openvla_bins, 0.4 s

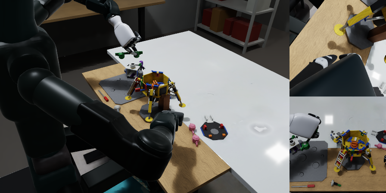R 70 117 975, -27 35 90, 51 -74 44, 3, tips -32 70 211, -23 93 204, -28 67 143, -46 80 131, -69 90 130. L -39 -209 1151, 53 68 50, 6 56 -83, 27, tips 7 70 218, 1 117 214, 16 74 153, 34 84 140, 58 94 142. Camera 747, -1 -81 -58

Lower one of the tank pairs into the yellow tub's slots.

128 128 128 128 128 128 1 128 128 128 128 128 128 128 128 128 128 128 128 128 128 128 147 137 98 127 138 138 0 128 128 128 128 128 128 128 128 128 128 128 128 128 128 128
